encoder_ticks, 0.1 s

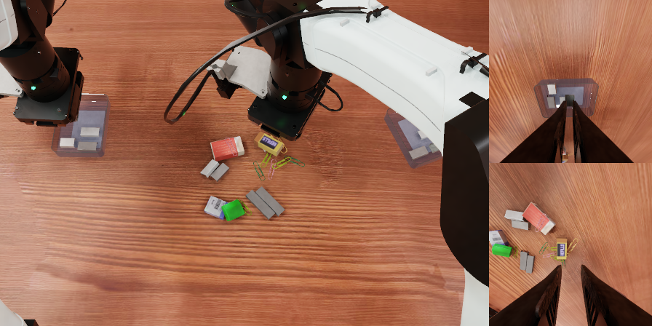R joints 33 118 90 -61 1 -29, 334 -39 68, 4 1 -100, 88 -47 3, 29. L joints 2 111 74 -52 1 -86, 353 261 46, 4 -1 -100, 100 -3 4, 12. Camera 12 15 701, 38 0 -92, 2 -100 1
2428,3386,3072,1357,2059,1716,29,2068,3306,2890,1461,2063,1071,12

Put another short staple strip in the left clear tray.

2454,3409,3103,1350,2048,1794,30,2073,3303,2869,1469,2051,1054,5
